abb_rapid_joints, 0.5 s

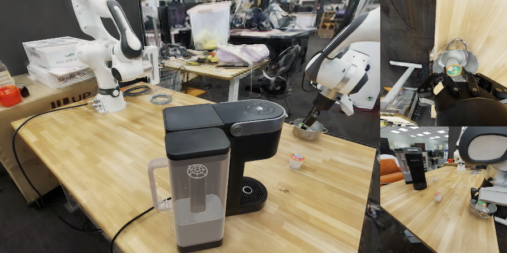R joints -16 45 -13 -103 52 152 -91, 605 -309 45, 30 10 -95, -34 94 -1, 49. Camera 263 595 529, 69 -52 -50, -62 -79 -3
MoveAbsJ [-16.1,45.1,-12.9,-103.2,52.1,152.1,-91.3], vmax, fine, tool0;
g_MoveTo 49.3;

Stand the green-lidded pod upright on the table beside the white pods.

MoveAbsJ [-13.3,31.2,-15.1,-113.0,48.4,150.0,-87.8], vmax, fine, tool0;
g_MoveTo 9.2;
